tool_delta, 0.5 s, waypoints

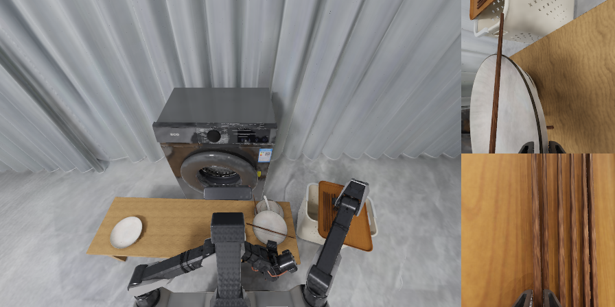R 574 1007 440, -16 99 5, -94 -17 31, 4. L 155 949 240, 15 71 69, -16 70 -69, 7. Camera 1393, -2 75 66, 100 3 0

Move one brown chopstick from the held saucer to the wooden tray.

R499498503500499499515 L500500499501499499493
